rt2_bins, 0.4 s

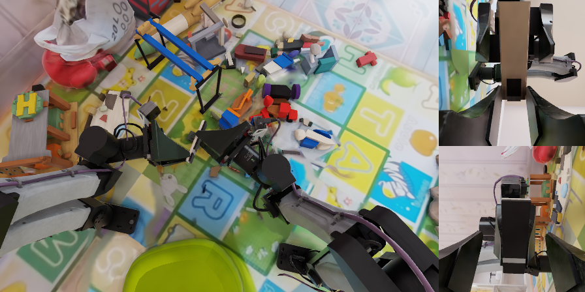R 246 52 182, 51 86 0, 0 0 -100, 78. L 200 87 180, 36 -93 0, 1 0 100, 30. Camera 95 -19 697, 26 6 -96, 21 -98 0

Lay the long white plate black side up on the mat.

0 128 128 128 128 128 128 93 128 128 128 128 128 128 198
